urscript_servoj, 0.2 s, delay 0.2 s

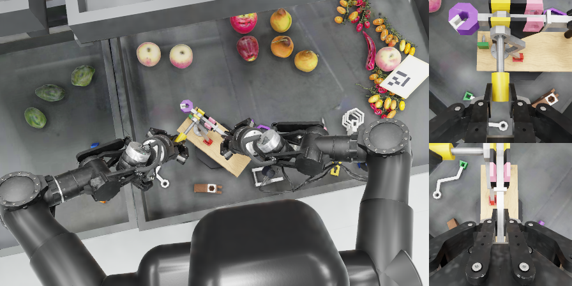R joints 70 -17 -9 90 101 -24 30, 369 -30 224, 36 35 -87, 72 -69 2, 10. L joints -63 31 1 -97 -95 30 -25, 367 110 224, 35 -33 -88, -68 -73 0, 22. Camera 95 30 1314, 23 -2 -97, -9 -100 0
servoj([1.2162, -0.2914, -0.1608, 1.5675, 1.7590, -0.4247, 0.5171]) # right
rq_move(225) # right
servoj([-1.0966, 0.5435, 0.0140, -1.6887, -1.6630, 0.5229, -0.4429]) # left
rq_move(190) # left

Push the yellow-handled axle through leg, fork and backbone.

rq_move(187) # right
servoj([-1.1088, 0.5424, 0.0284, -1.6885, -1.6688, 0.5161, -0.4420]) # left
rq_move(255) # left
